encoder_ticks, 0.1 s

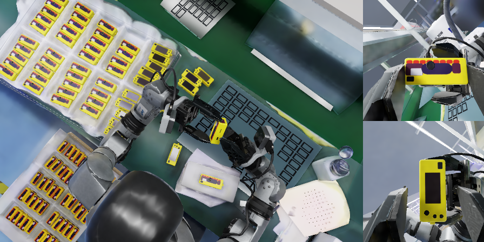R joints -35 -20 2 14 72 58 73, 255 -20 208, -2 82 58, 55 49 -68, 50. L joints -30 18 -2 0 -20 -31 -72, 250 0 215, 0 -96 27, -68 -20 -70, 60. Camera 117 -8 937, 14 11 -98, 59 -81 0
1655,1820,2072,2212,2867,2707,2879,50,1704,2257,2028,2051,1824,1691,1230,60

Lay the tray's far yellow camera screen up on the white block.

1652,1828,2066,2202,2880,2715,2854,50,1704,2257,2028,2051,1824,1691,1230,45
